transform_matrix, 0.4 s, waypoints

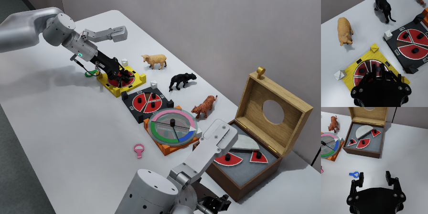R 475 -304 153, 68 18 -71, 25 -97 0, 56. L 589 221 29, 60 -37 -71, -53 -85 0, 12. Camera 203 -529 717, 41 58 -70, 82 -57 0
right matrix: 0.686 0.252 0.683 0.475 0.178 -0.968 0.179 -0.304 0.706 -0.001 -0.708 0.153; gripper: 0.056
left matrix: 0.604 -0.525 0.599 0.589 -0.373 -0.851 -0.369 0.221 0.704 -0.001 -0.710 0.029; gripper: 0.012

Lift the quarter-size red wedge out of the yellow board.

right matrix: 0.686 0.252 0.682 0.475 0.178 -0.968 0.179 -0.304 0.705 -0.002 -0.709 0.153; gripper: 0.057
left matrix: 0.601 -0.526 0.602 0.580 -0.373 -0.851 -0.371 0.200 0.707 -0.002 -0.707 0.069; gripper: 0.000
